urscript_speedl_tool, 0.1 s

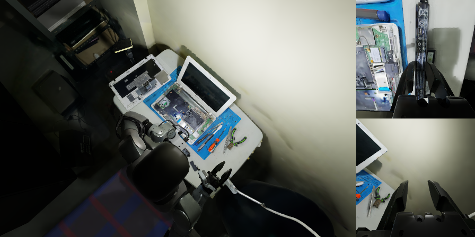R 203 797 -60, 63 -28 73, 37 -72 -59, 40. L -12 982 63, 20 95 -22, -74 0 -67, 21. Camera 1004, 0 98 18, 100 0 0

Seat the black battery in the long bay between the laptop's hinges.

speedl(in_tool([0.000, 0.000, 0.000, 0.00, 0.00, 0.00]), a=5) # right
rq_move(131) # right
speedl(in_tool([0.008, -0.001, -0.011, 0.00, 0.00, 0.00]), a=5) # left
rq_move(255) # left
